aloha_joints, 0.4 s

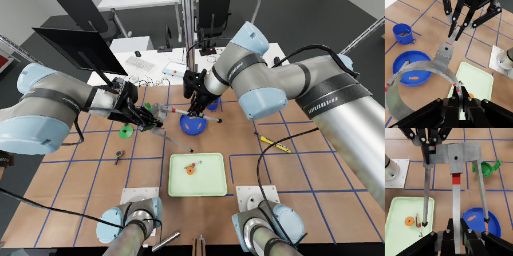R joints 104 -91 89 -95 -60 -76, 441 7 400, -2 50 -87, 100 3 0, 13. L joints -80 -73 -101 -104 52 -284, 387 136 412, 1 -63 -77, -90 -35 28, 6. Camera 182 -19 813, 41 4 -91, -2 -100 -5
[-1.400, -1.280, -1.757, -1.811, 0.901, -4.958, 0.07, 1.811, -1.583, 1.546, -1.651, -1.044, -1.332, 0.14]

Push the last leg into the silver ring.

[-1.402, -1.282, -1.756, -1.811, 0.895, -4.957, 0.00, 1.821, -1.579, 1.535, -1.648, -1.036, -1.327, 0.00]
